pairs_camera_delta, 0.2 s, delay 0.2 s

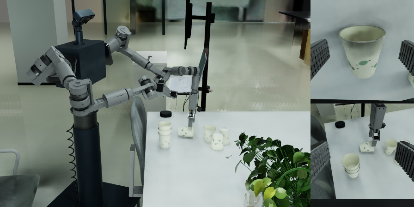R 53 -37 1714, 31 18 93, 94 10 -33, 78. L 214 125 2045, -6 96 26, -24 24 -94, 81. Camera 899, 0 -94 -34

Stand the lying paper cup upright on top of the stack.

R: position x=-3 y=+1 z=+2 rotation rx=+0.1 ry=-0.4 rz=+0.2 grip=+2 | L: position x=+5 y=+11 z=+3 rotation rx=+0.4 ry=-1.0 rz=-0.2
